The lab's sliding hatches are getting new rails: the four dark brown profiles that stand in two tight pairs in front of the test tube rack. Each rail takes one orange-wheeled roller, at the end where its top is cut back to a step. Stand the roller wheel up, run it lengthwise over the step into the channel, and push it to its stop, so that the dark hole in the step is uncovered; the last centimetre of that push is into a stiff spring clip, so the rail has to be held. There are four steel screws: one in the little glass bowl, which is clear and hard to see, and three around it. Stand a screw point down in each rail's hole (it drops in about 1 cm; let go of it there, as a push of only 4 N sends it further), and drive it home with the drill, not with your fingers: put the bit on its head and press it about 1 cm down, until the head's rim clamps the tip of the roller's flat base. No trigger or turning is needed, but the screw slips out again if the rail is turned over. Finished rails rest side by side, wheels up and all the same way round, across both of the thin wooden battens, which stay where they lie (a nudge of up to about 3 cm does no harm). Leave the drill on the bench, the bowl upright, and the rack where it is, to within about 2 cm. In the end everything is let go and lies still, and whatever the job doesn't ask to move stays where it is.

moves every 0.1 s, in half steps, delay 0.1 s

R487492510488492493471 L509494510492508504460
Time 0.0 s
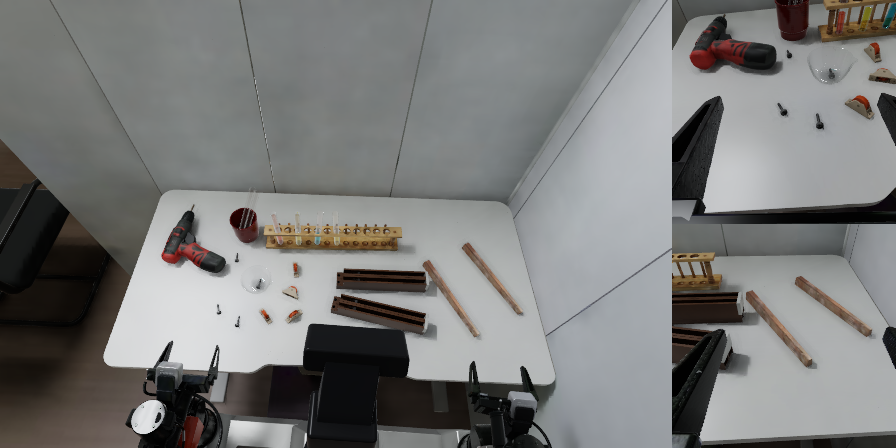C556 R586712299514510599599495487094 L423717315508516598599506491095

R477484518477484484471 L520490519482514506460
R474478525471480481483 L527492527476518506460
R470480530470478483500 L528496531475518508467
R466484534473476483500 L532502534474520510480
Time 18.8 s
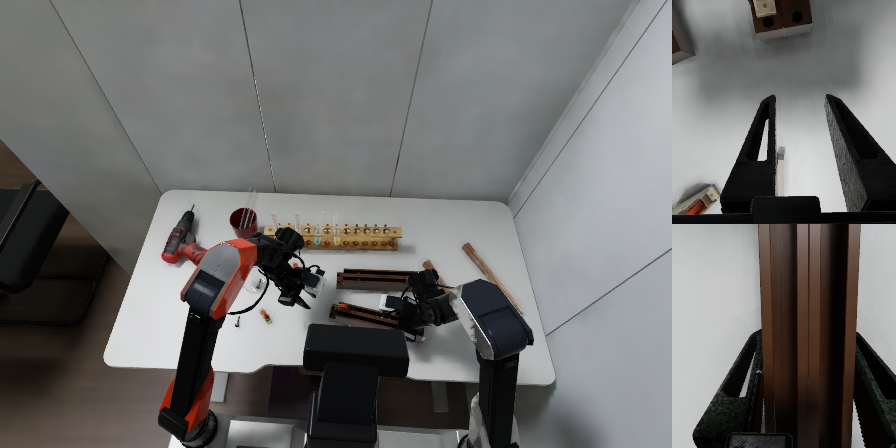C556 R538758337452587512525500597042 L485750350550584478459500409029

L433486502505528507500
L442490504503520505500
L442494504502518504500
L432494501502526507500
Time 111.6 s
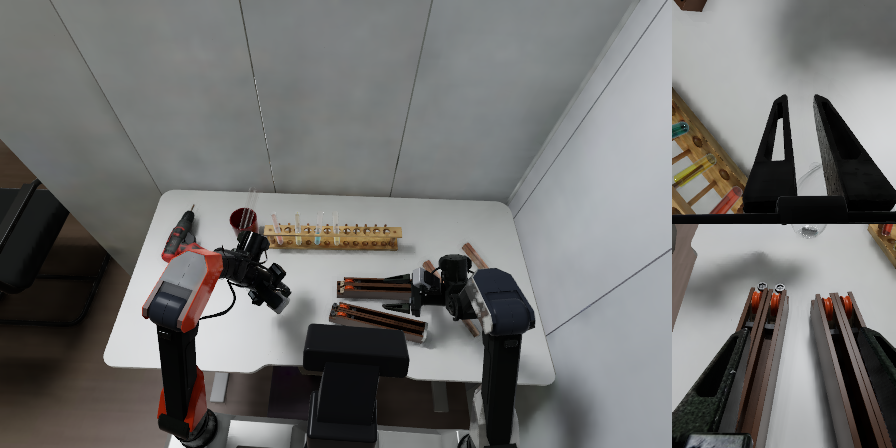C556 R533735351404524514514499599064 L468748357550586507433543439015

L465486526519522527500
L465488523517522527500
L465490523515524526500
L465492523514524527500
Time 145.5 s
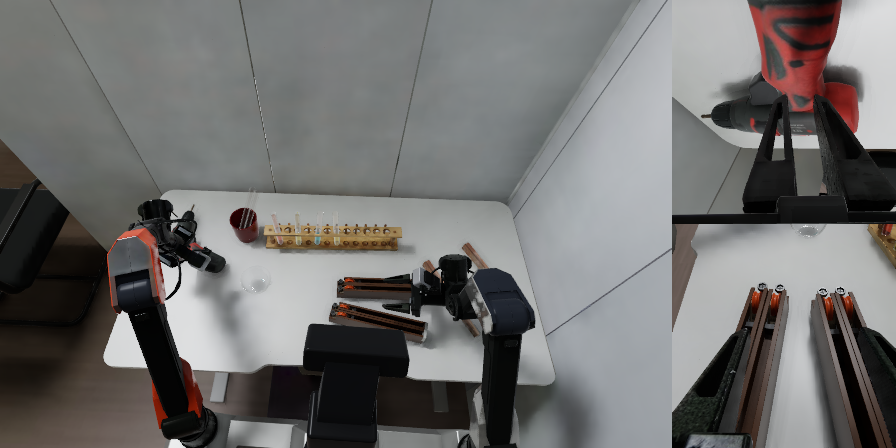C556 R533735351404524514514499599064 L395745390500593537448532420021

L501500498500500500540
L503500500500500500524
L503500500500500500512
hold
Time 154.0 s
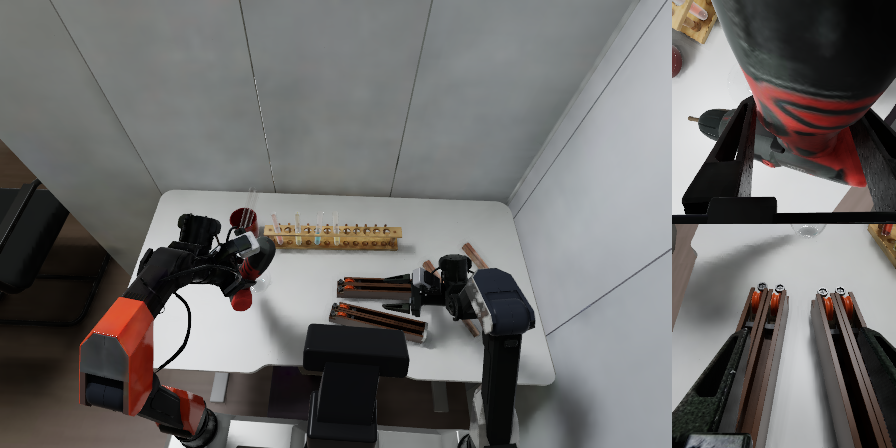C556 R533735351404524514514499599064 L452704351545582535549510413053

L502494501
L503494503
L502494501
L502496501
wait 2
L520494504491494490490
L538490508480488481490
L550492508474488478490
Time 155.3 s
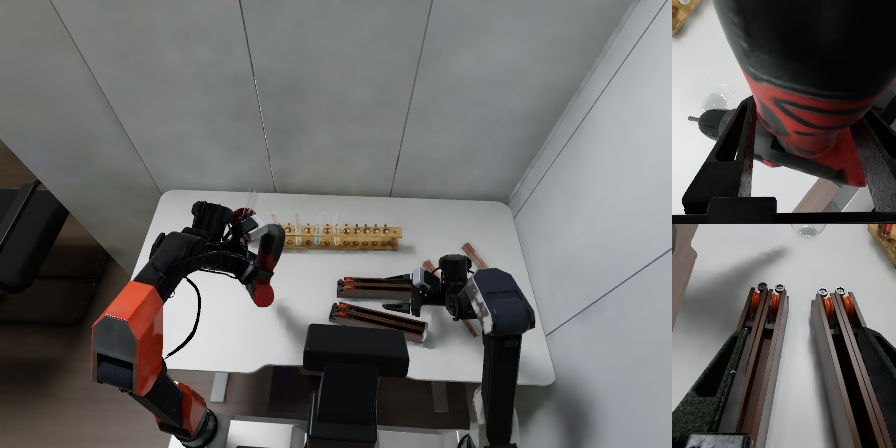C556 R533735351404524514514499599064 L463700353557578525561480423053

L552496507472488477490
L553496508472488477490
L553496508472488477490
L553496508472490477490
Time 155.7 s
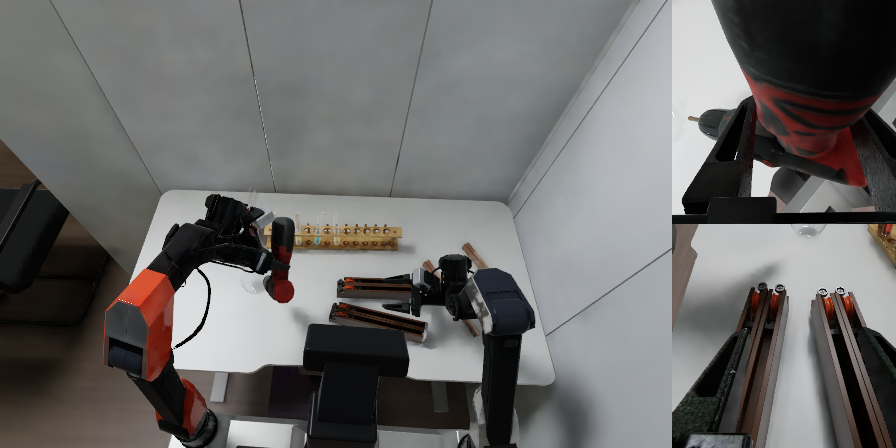C556 R533735351404524514514499599064 L472699354567572518564457437053

L552496507474490475490
L553496505472488474490
L553498502471488476490
L554502501471490476490
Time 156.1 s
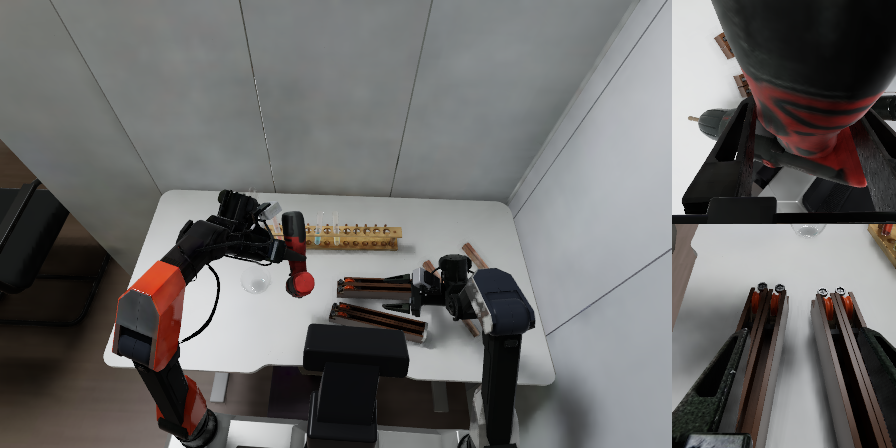C556 R533735351404524514514499599064 L482697357576563514562436454053

L553502502474490475490
L548506501475490477490
L544508497477492481490
L535508495482496485490
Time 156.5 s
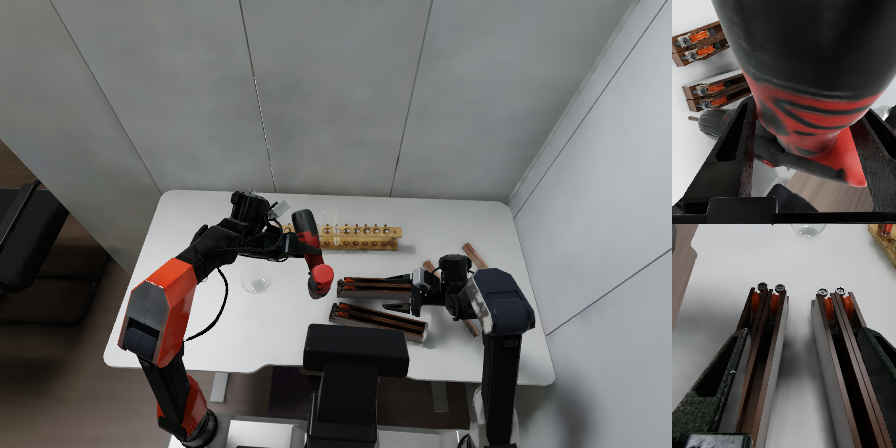C556 R533735351404524514514499599064 L491697358584553513555421473053

L525512495489500488490
L517514496494500492490
L511516493494500495490
L511514493494502495490
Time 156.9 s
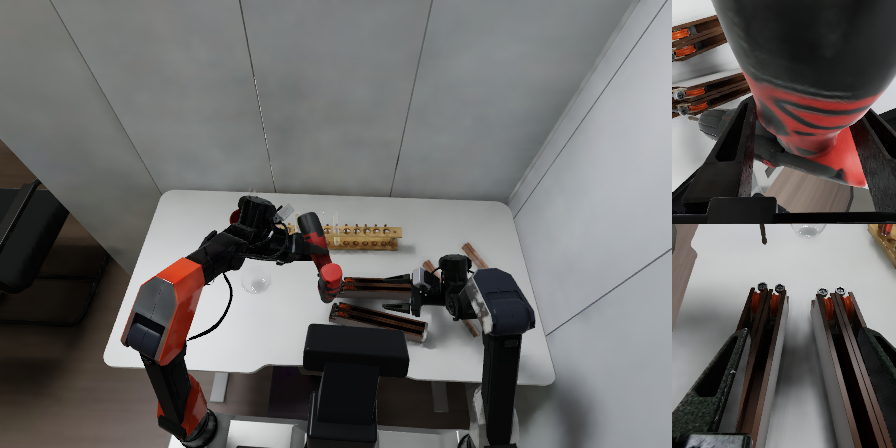C556 R533735351404524514514499599064 L494700359586549512551416480053

L511512496495502493490
L511512496495500493490
L509510495494500495490
L506504492
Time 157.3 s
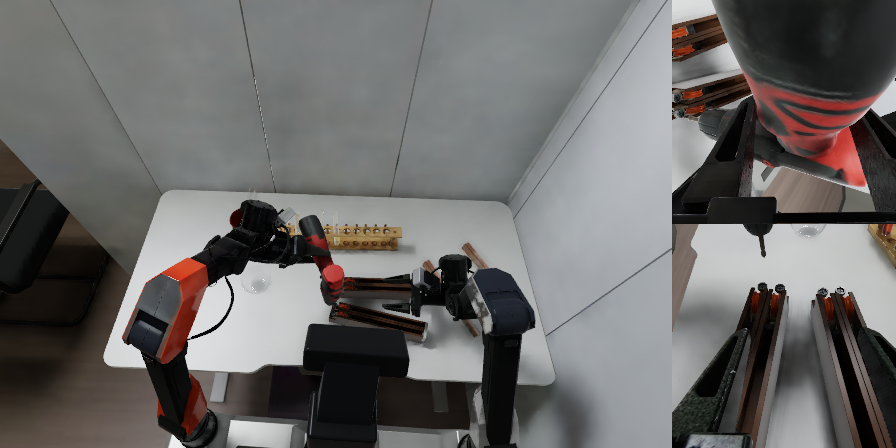C556 R533735351404524514514499599064 L495703359587547512549414483053

L505498494
L507496495
L507494495
L507494495
L504496495
L504496495
L505494494
L504494495
L504496495
L504496495
L504496495
L504496495
L508500494
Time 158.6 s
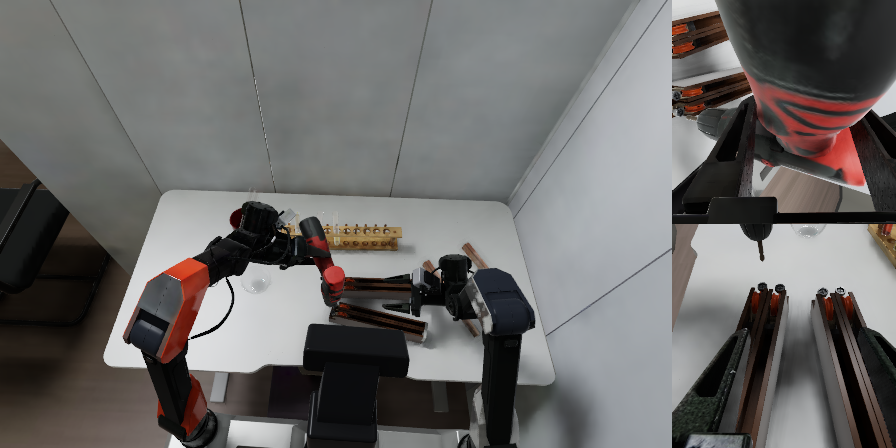C556 R533735351404524514514499599064 L496703358587547512549414484052

L511506493
L512512492
L512514492
L512514495
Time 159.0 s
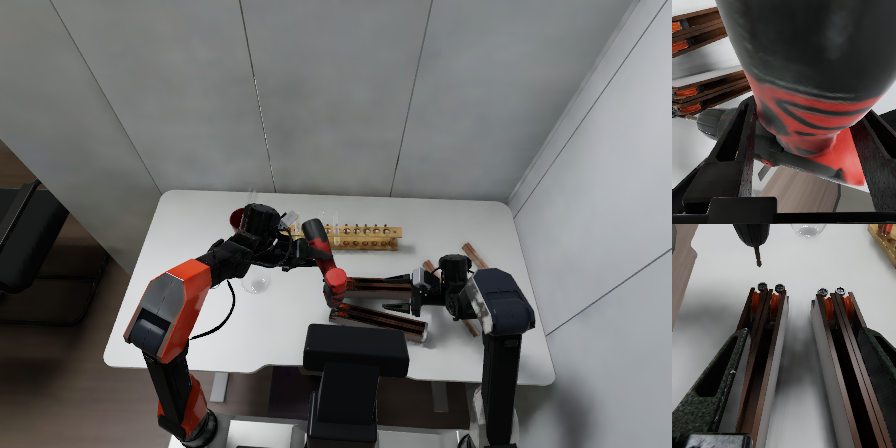C556 R533735351404524514514499599064 L497704357588546511547413484052

L511512496
L507508498
L503504500
hold
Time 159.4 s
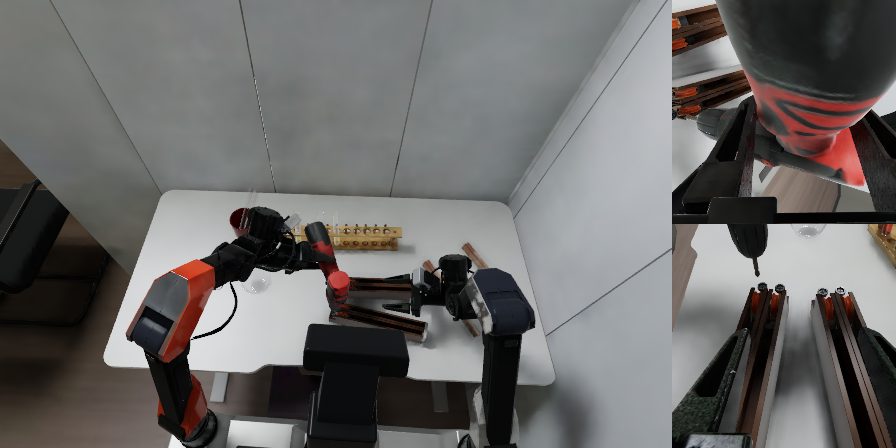C556 R533735351404524514514499599064 L498706357588546510547413484052

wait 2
L497504503
L492508506
L493514505
L496518505
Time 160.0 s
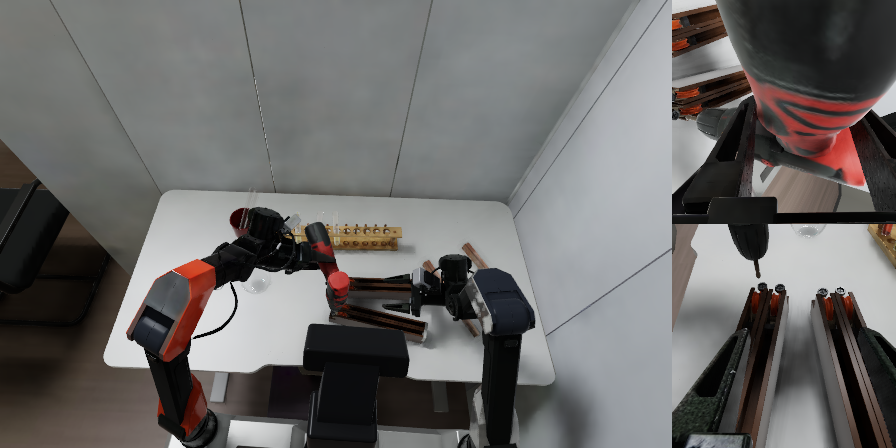C556 R533735351404524514514499599064 L498707357588546510548414484052

L499516502
L497514500
L497514500
L497514500
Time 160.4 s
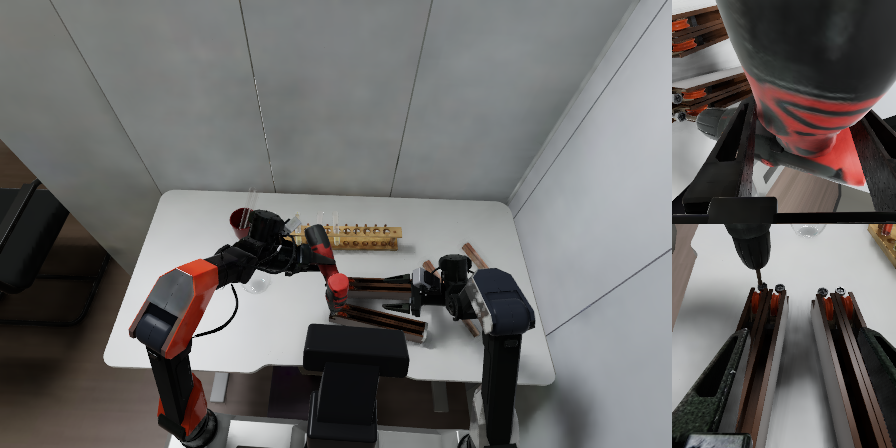C556 R533735351404524514514499599064 L498710357588547510548414484052

L494516501499500502490
L494518501499500504490
L492524501498498506490
L492534501496498507490
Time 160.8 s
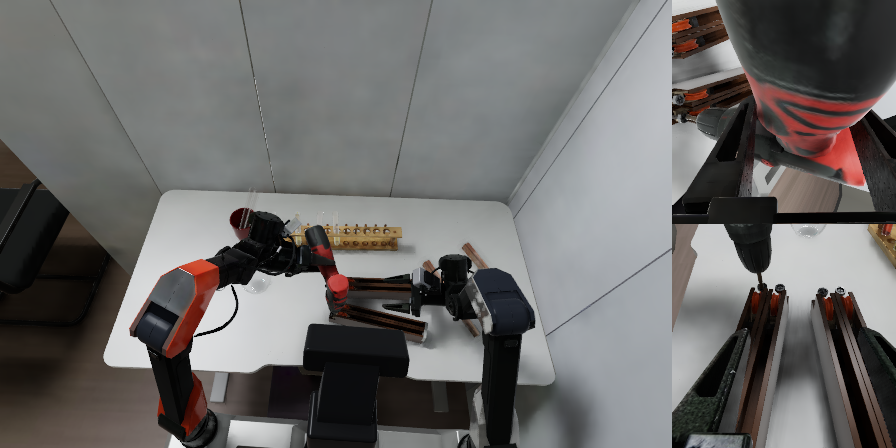C556 R533735351404524514514499599064 L498711357588546510547413483052

L492540501496498507490
L490546502494498508490
L490542502494496508490
L490534500494496508490
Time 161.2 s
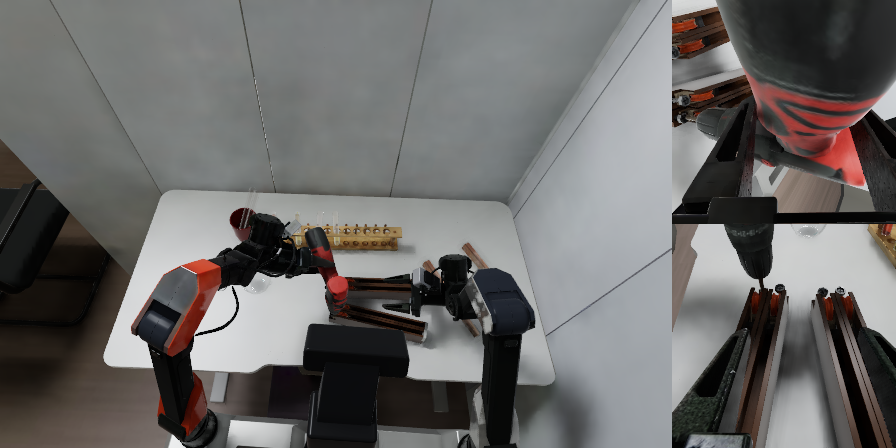C556 R533735351404524514514499599064 L498713357588546510547414483052

L491524498495498506490
L493518499496498505490
L494512501497500503490
L496506499497500500490
L496496499
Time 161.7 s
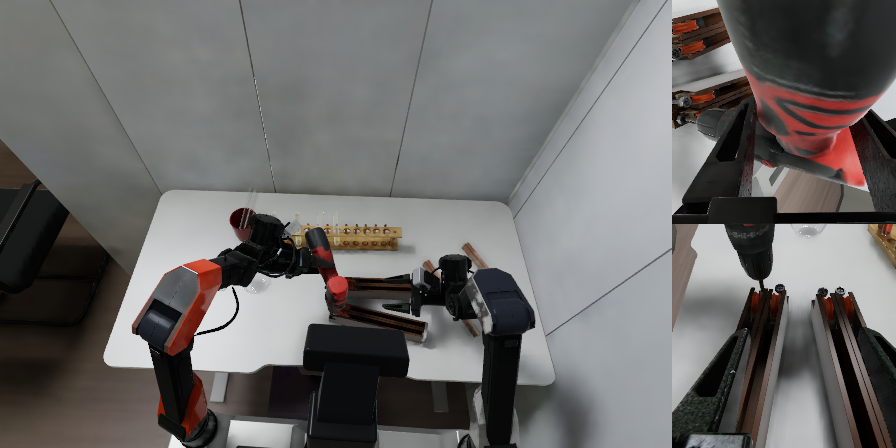C556 R533735351404524514514499599064 L498713357588546510547413483052

L494488501
L494478501
L497468503
L497462503
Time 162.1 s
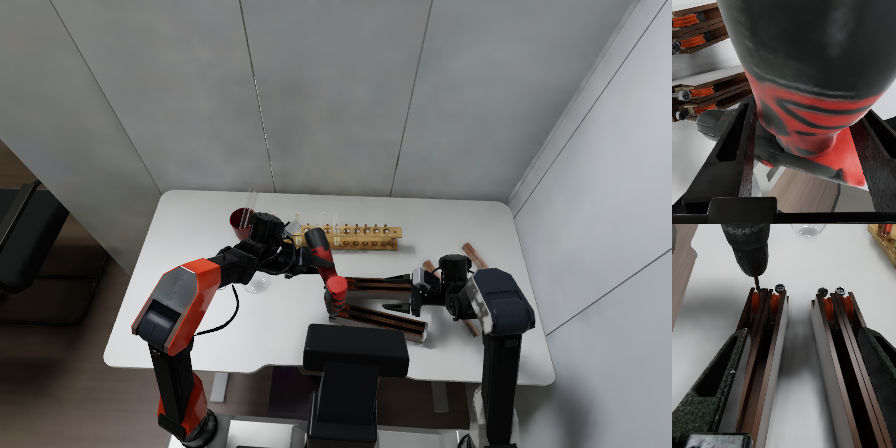C556 R533735351404524514514499599064 L498712357588547509548414485052

L497462500
L502474510501506498490
L506484518501510498490
L508494522500508497490
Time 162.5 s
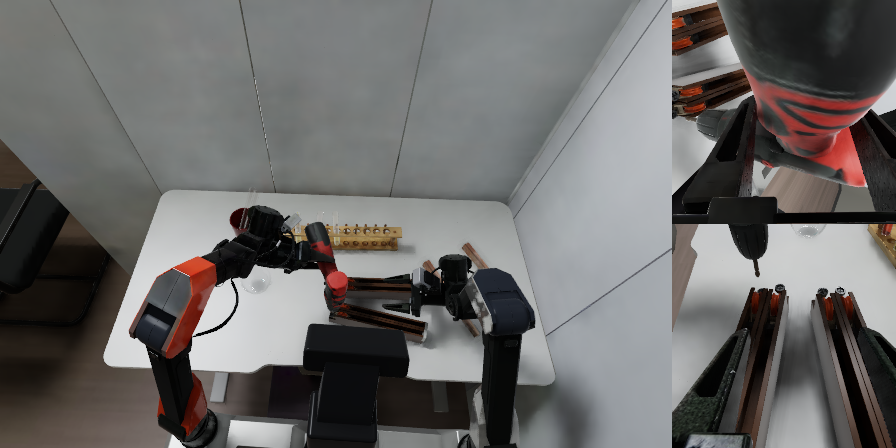C556 R533735351404524514514499599064 L498707358588547507547414482052

L506504521497506500490
L504506517496508502490
L506502515497508500490
L504500517497506500490
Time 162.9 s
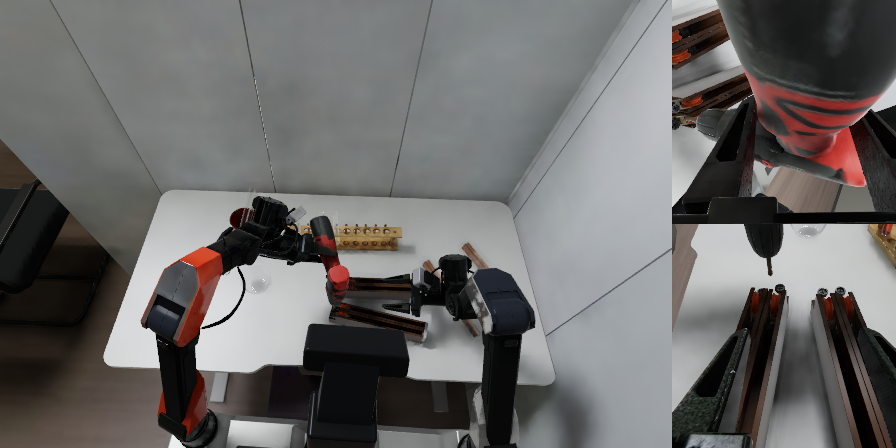C556 R533735351404524514514499599064 L500707361588547503546414480052

L503500513496506499490
L502500507
hold
hold
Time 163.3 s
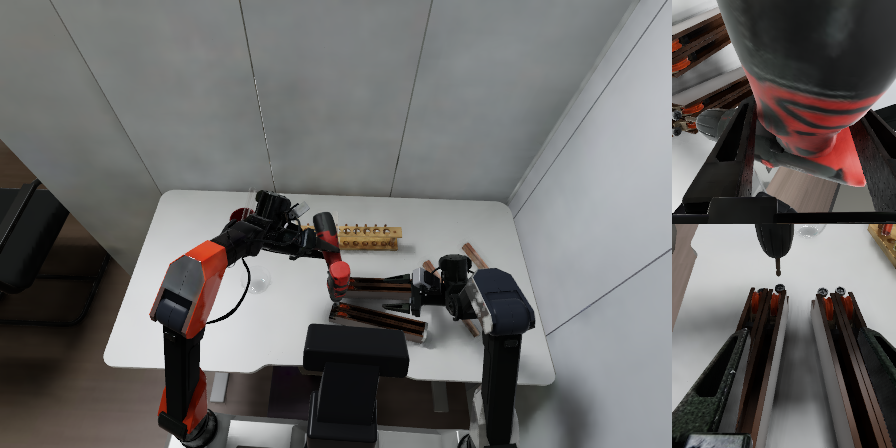C556 R533735351404524514514499599064 L501707364588547500546413479052

L497498497
L497498497
L497498497
hold
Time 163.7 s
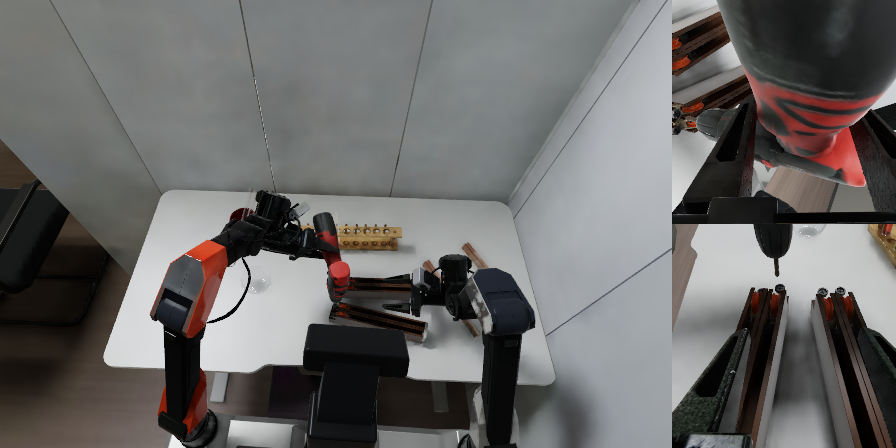C556 R533735351404524514514499599064 L501707364589547499545413480052

hold
L500502500
L502506504
L502512504
L500518503
L500518500
L498516499
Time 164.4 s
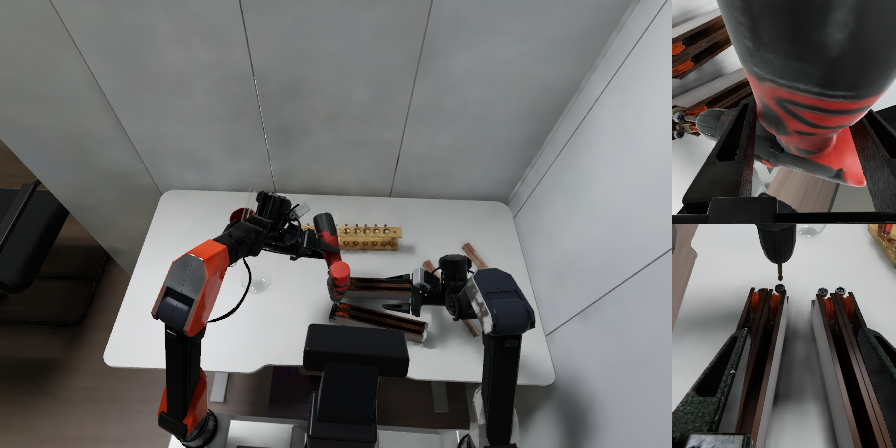C556 R533735351404524514514499599064 L501709364589546499545413480052

L500514500
L500514500
L498516499500500503490
L496518499499498504490
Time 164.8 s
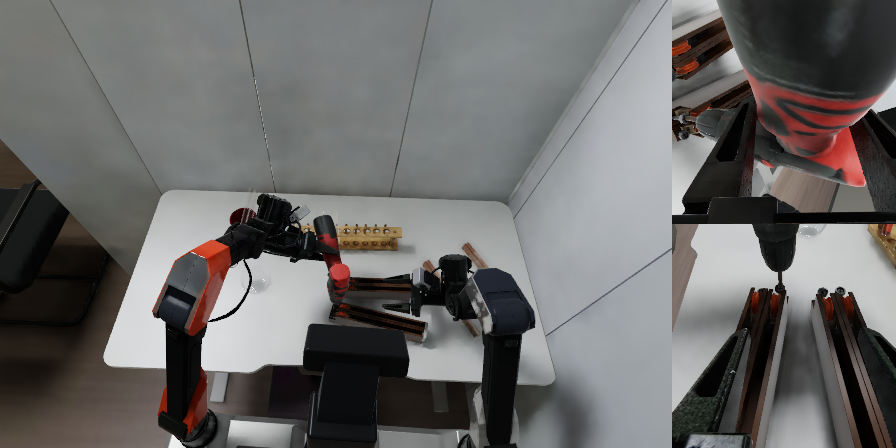C556 R533735351404524514514499599064 L501711364589546499545413480052

L496524499498498506490
L494532501498498506490
L494538501496498507490
L493542502496496507490
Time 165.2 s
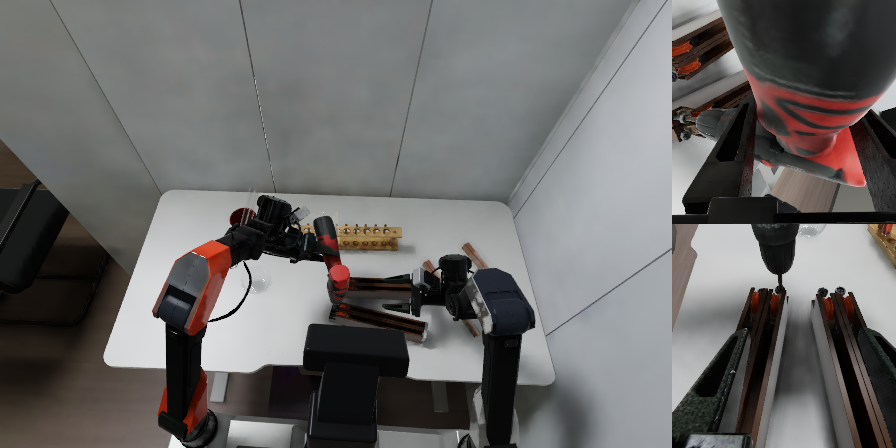C556 R533735351404524514514499599064 L501712364589546500545413479052

L493540502496496507490
L493534502495496509490
L494524501495498506490
L496518499496498505490
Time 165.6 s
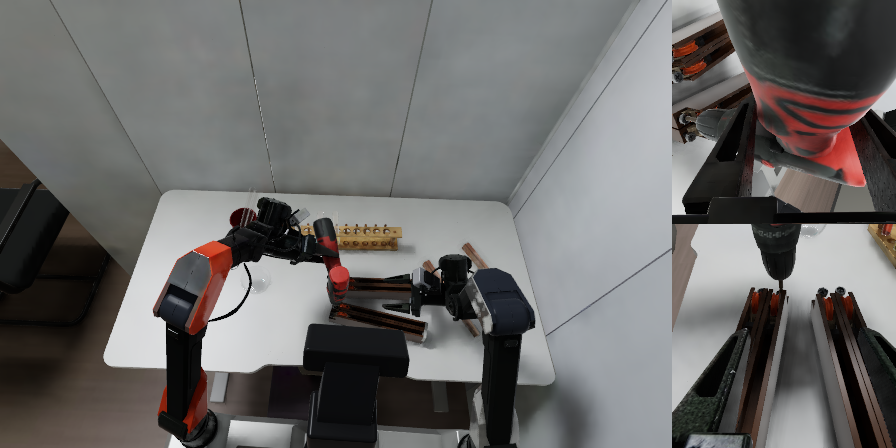C556 R533735351404524514514499599064 L501713364589546500545413479052

L497512500497500503490
L498506499497500500490
L498496499
L497488500
L497478500
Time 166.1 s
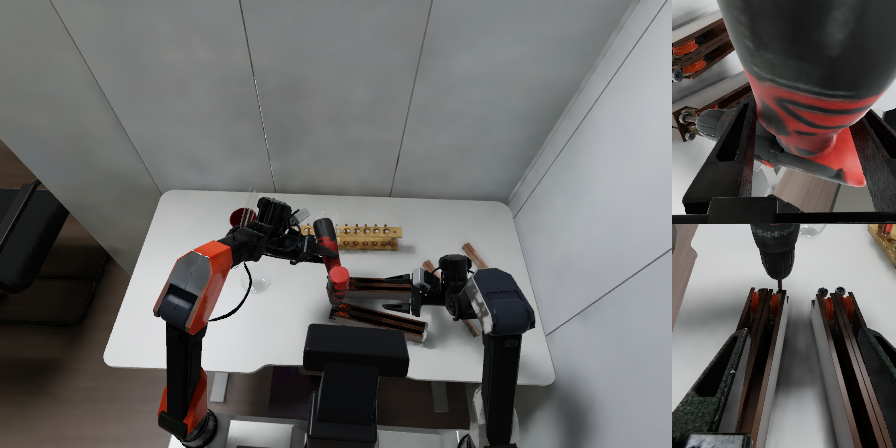C556 R533735351404524514514499599064 L501713364588547499545413480052

L499472502
L500468500
L500466500
L505474519
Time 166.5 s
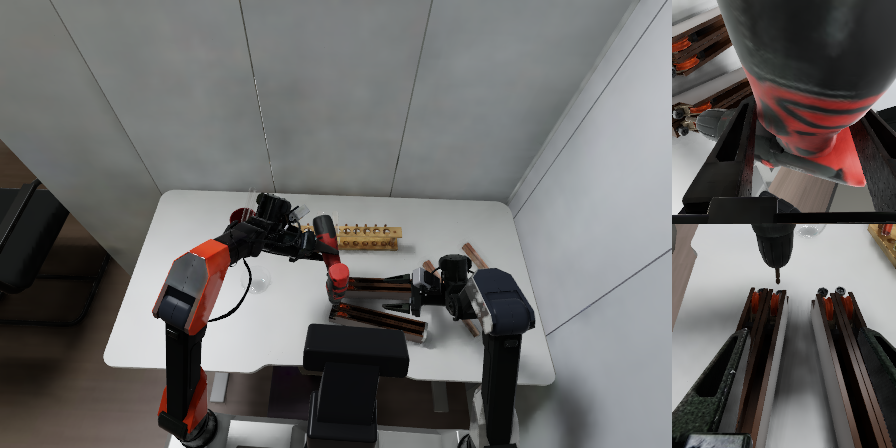C556 R533735351404524514514499599064 L500709364588547499546413480052

L510484535
L512494541504498498490
L505506525
L505508519
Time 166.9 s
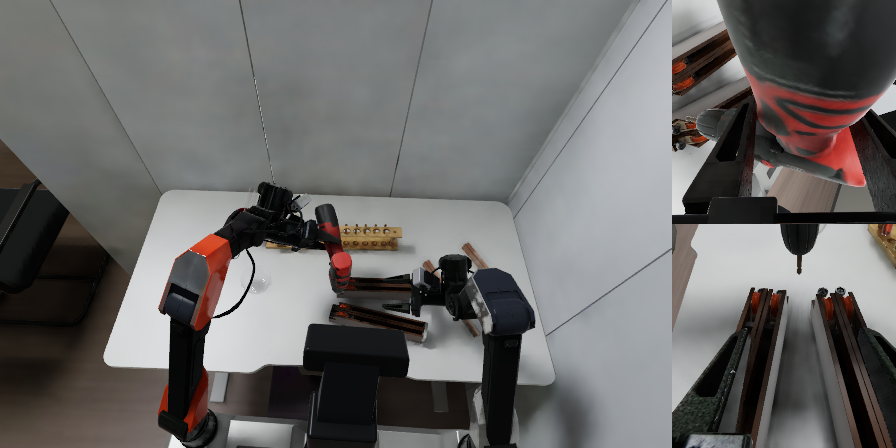C556 R533735351404524514514499599064 L502706369589546500545413479052

L505502519
L505498522
L505500519
L504500517
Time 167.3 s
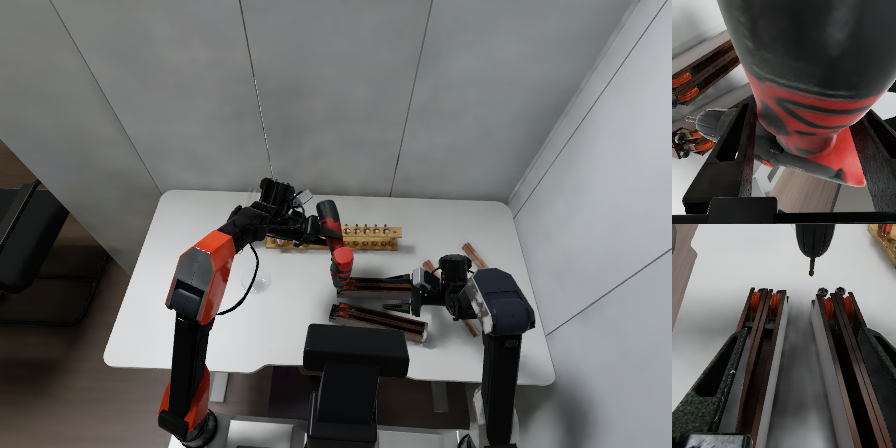C556 R533735351404524514514499599064 L503706373589546501545413479052

L503500515
L503500515
L503500513
L502500507
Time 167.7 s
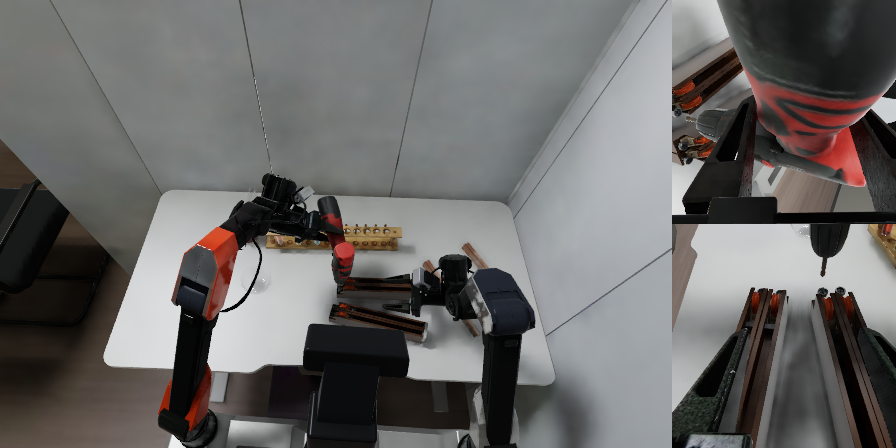C556 R533735351404524514514499599064 L504706376589546501545413479052

hold
hold
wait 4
L501504498
L504510498
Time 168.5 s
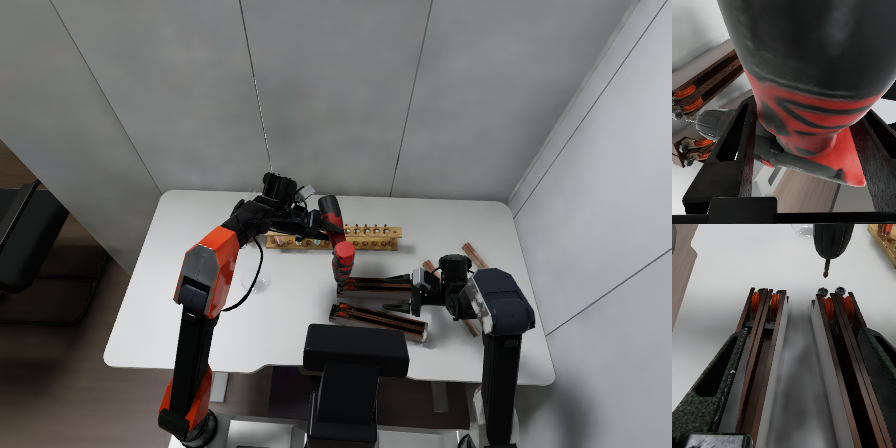C556 R533735351404524514514499599064 L504706377589546501545413479052

L504514498
L503516497
L501516498
L501514498
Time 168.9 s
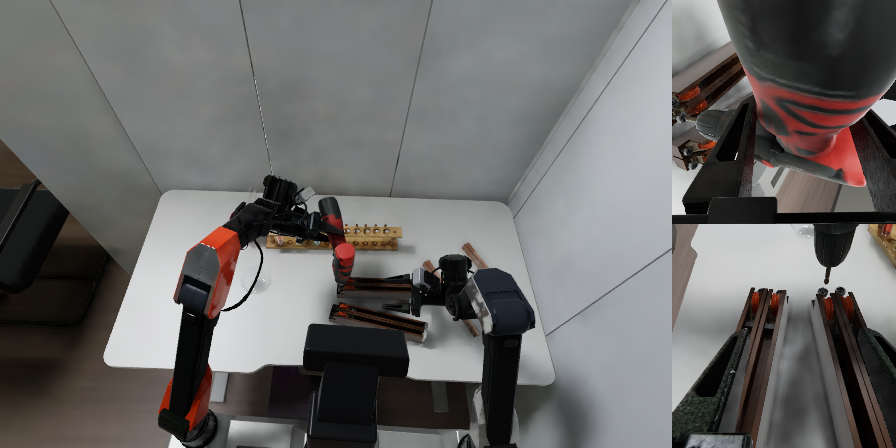C556 R533735351404524514514499599064 L504709377589546501545413479052

L500512500
L500516500499498502490
L498518499
L498520499499498504490
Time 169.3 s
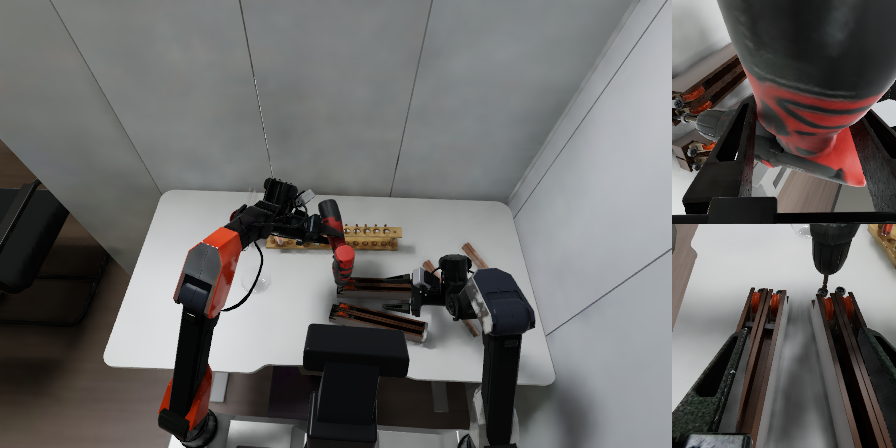C556 R533735351404524514514499599064 L504711377589546501545413479052

L497526500498498506490
L496534502496496507490
L494542501496496507490
L494548501496496507490
